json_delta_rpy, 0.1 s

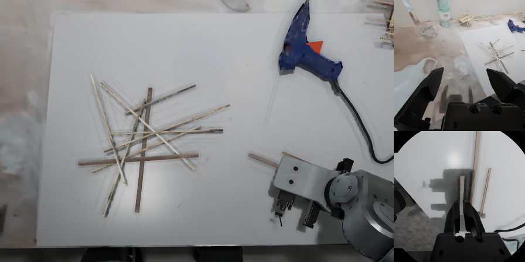R 163 -245 17, 3 9 -99, 93 -36 0, 5. L 151 283 156, 74 -31 -59, -33 -94 8, 82. Camera 155 -8 688, 15 -7 -99, 3 -100 8

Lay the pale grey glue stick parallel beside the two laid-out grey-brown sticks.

{"right": {"position": {"x": 0.4, "y": 0.0, "z": -0.7}, "grip": 0.00}}
